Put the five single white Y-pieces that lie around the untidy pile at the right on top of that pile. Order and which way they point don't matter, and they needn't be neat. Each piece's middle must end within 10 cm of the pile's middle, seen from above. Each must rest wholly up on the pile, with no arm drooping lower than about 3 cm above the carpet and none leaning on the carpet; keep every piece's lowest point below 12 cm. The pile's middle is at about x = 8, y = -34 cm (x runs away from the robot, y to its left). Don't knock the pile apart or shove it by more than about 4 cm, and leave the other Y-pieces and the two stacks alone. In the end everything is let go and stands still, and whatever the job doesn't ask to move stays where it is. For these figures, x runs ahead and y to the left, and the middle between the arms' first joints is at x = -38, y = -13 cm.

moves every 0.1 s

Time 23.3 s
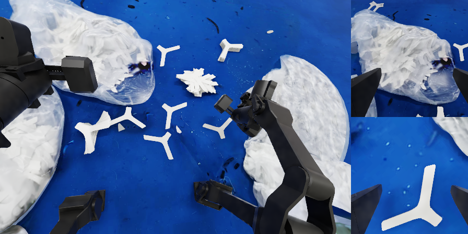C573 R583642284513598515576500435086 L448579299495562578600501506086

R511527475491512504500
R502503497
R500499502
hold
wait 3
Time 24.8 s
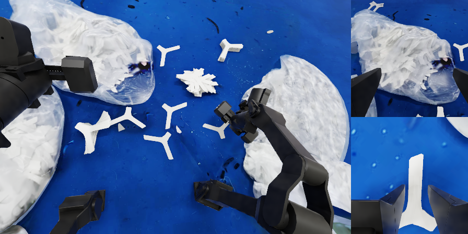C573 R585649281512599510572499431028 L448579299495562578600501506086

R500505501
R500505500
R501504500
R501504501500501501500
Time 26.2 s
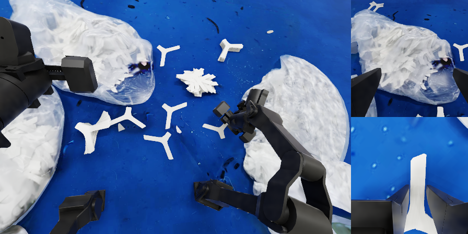C573 R584650282511599511572500431018 L448579299495562578600501506086

R500478499
R497465509501495500490
R491460516500490500490
R485456527501488499490
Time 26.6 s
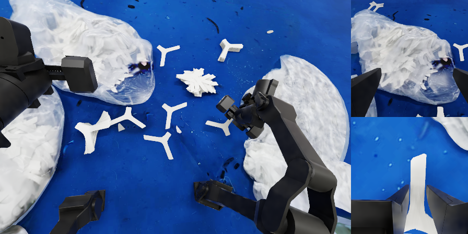C573 R583640284511599511576499434018 L448579299495562578600501506086

R480456533501488500490
R479456536500488500490
R480457535500488500490
R487474521500492500490
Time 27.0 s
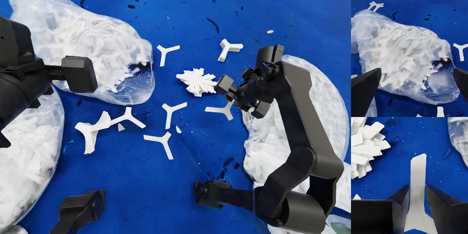C573 R574621299509599513586499449018 L448579299495562578600501506086

R495491507500497500490
hold
hold
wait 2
R498500506
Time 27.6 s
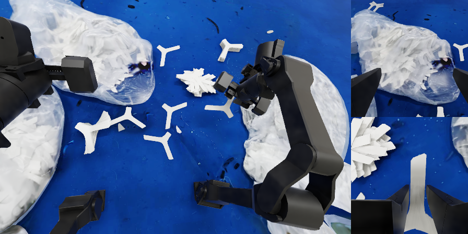C573 R574621300508599512587499450018 L448579299495562578600501506086

R494503521501498500490
R485508540501495500490
R477515554500493500490
R469521560500492500490
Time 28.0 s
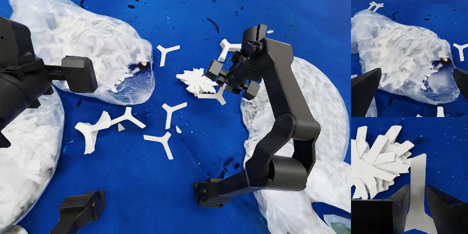C573 R568624313508599513590499456018 L448579299495562578600501506086

R464526558500492500490
R463529551500493500490
R467526539500494500490
R479518523500497500490
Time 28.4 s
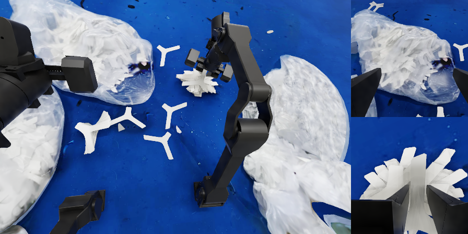C573 R552636334506599513594499466018 L448579299495562578600501506086

R492507509
R499501502
hold
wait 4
R500498500500500500524
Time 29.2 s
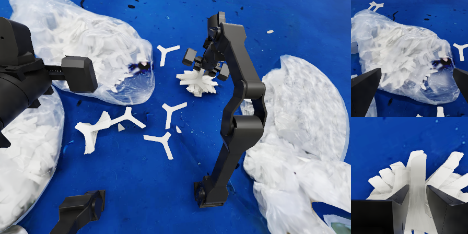C573 R551638335506599513594498466018 L448579299495562578600501506086

R499496500500500500524
R500487500500500500522
R500481500
R491475506506496499500
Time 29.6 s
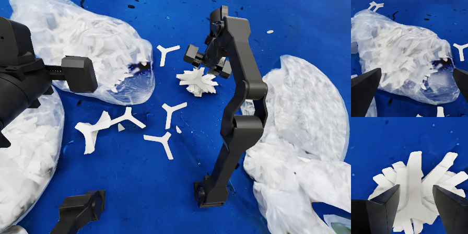C573 R551632335506599514594499466040 L448579299495562578600501506086

R481473511511492497500
R485483508508493498500
R495493503503497499500
R502501499
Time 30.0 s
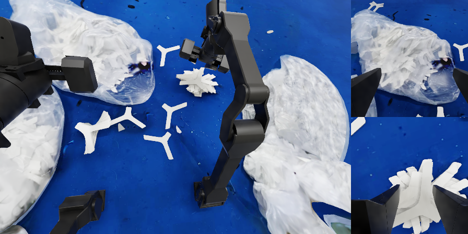C573 R547626338507597523596499473040 L448579299495562578600501506086

hold
hold
hold
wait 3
R491504509502499499500
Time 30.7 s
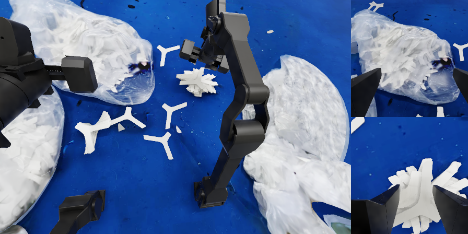C573 R546627338507597523596499473040 L448579299495562578600501506086

R467518528507495497500
R436533545513490496500
R415543549516487496500
R416538539516488497500
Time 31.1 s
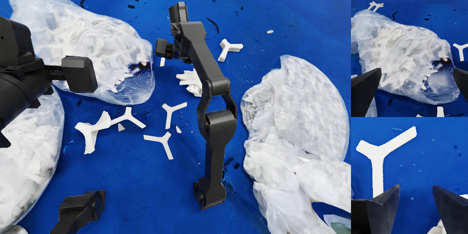C573 R521640353507591541599498487040 L448579299495562578600501506086

R439526523511492498500
R474512509504497500500
R496502503
R502499501
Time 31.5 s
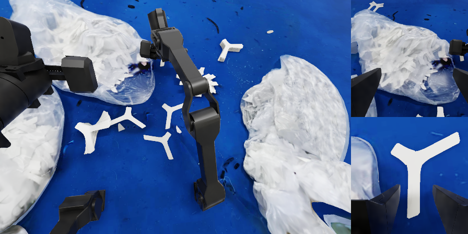C573 R510645357506588547600498491040 L448579299495562578600501506086

hold
hold
hold
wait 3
R499502500500500500488
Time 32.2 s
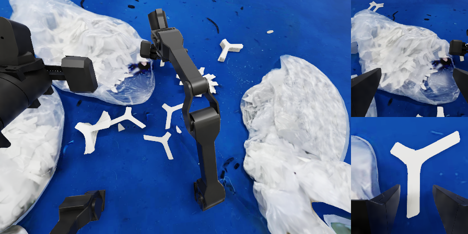C573 R510645357506588547600498491036 L448579299495562578600501506086

R499503500501501500488
R500505500
R499506500500500500505
R500504501
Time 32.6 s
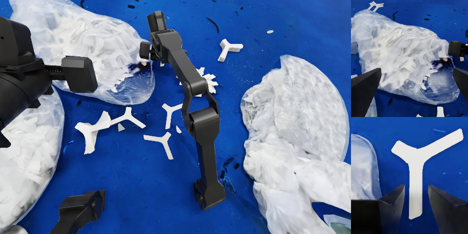C573 R510647357506588547600498491029 L448579299495562578600501506086

R501505500
R499505500
R499506500500500501500
R500504501
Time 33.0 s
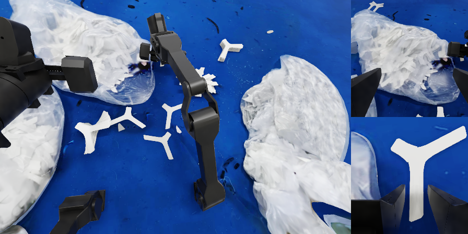C573 R509649357505588547600499491028 L448579299495562578600501506086

R500506500
R500504500
R500503499
hold
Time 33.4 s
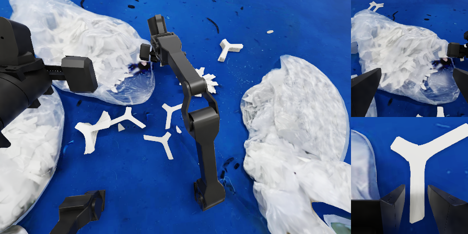C573 R509650357505588547600500491028 L448579299495562578600501506086

hold
hold
hold
R499501500499500500472
R501501500500501500472
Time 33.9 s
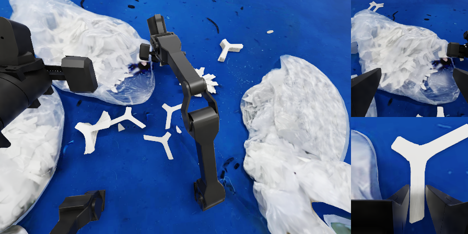C573 R509650357505588547600500491017 L448579299495562578600501506086

R501500500500501500483
R501501499500500500484
R500500500500500500484
R500489500
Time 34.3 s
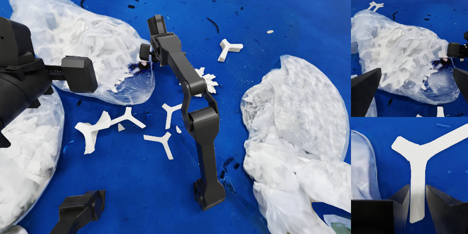C573 R509649357505588547600500490017 L448579299495562578600501506086

R500478501
R510466488500505500490
R519457475500510499490
R515474481500508499490
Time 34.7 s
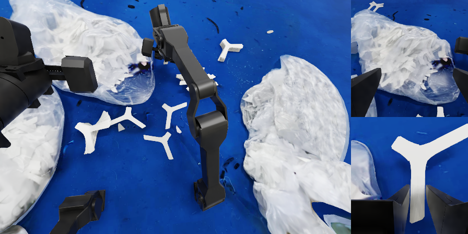C573 R514637352510588546598499482017 L448579299495562578600501506086

R505491494
hold
hold
hold
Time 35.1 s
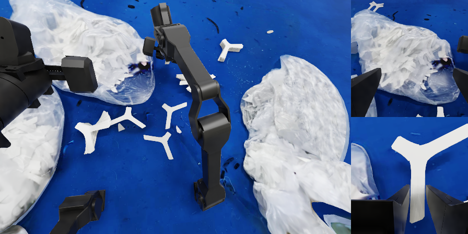C573 R515636351511588546598498481017 L448579299495562578600501506086

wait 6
R502499499
R506498496
R512498491
R518498486
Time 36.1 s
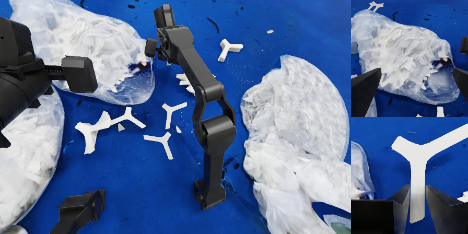C573 R518635349510588546598499481017 L448579299495562578600501506086

R522497481500501499490
R525498476500502500490
R526499472500502500490
R528501468
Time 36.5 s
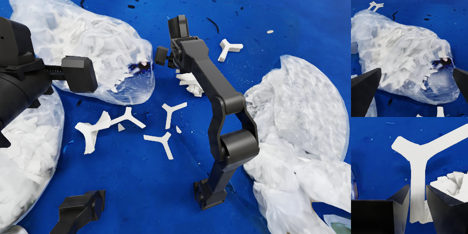C573 R526634341511588546598499479017 L448579299495562578600501506086

R526503465499502500490
R525504464
R523506465500502500490
R520507467
